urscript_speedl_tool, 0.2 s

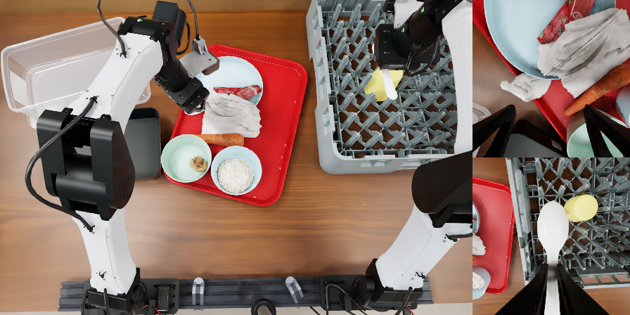R 296 553 368, 3 98 19, 100 -2 -6, 12. L -108 690 369, 19 98 7, 68 -8 -73, 76. Camera 789, 0 95 30, 100 0 0

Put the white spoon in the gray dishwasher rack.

speedl(in_tool([-0.029, 0.023, 0.121, 0.05, -0.32, -0.09]), a=5) # right
rq_move(231) # right
speedl(in_tool([0.002, -0.023, -0.006, 0.19, -0.02, 0.37]), a=5) # left
rq_move(44) # left
